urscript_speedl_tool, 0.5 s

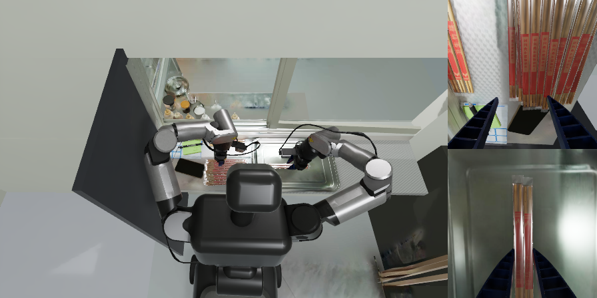R 305 1168 528, -31 95 1, 2 -1 100, 25. L -49 1113 546, -14 99 -2, 11 0 -99, 69. Camera 1195, -2 88 47, 100 2 0

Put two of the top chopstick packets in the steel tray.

speedl(in_tool([0.001, 0.001, 0.000, 0.00, 0.01, -0.01]), a=5) # right
rq_move(151) # right
speedl(in_tool([0.037, 0.045, 0.015, 0.00, 0.01, 0.00]), a=5) # left
rq_move(67) # left
